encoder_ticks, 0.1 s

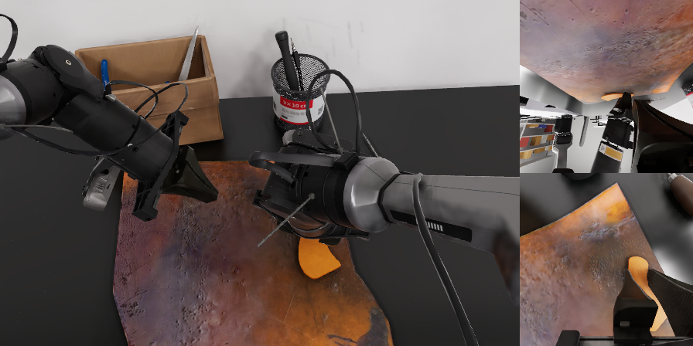R joints 45 123 -86 -29 49 87, 379 -48 21, 36 -17 -92, -39 -92 2, 28. L joints -11 122 -88 -44 67 -65, 389 94 88, -9 -64 -76, 98 -20 5, 0. Camera 40 30 575, 61 -1 -79, -4 -100 -2
2565,3452,1075,1713,2603,3044,28,1919,3436,1044,1549,2810,1311,0

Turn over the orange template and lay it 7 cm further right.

2566,3461,1078,1680,2579,3070,0,1920,3438,1045,1552,2809,1307,0
